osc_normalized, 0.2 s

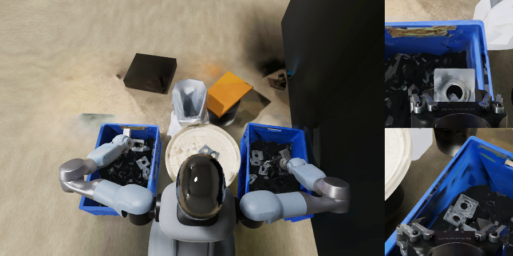R 421 -502 69, 45 21 -86, 42 -91 0, 97. L 494 408 69, 37 -7 -93, -6 -100 5, 75. Camera -129 30 1471, 48 0 -87, 3 -100 2

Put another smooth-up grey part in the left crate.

[0.000, 0.000, 0.000, 0.000, 0.000, 0.000, -0.88, 0.001, 0.002, 0.003, 0.000, 0.000, 0.000, 0.33]
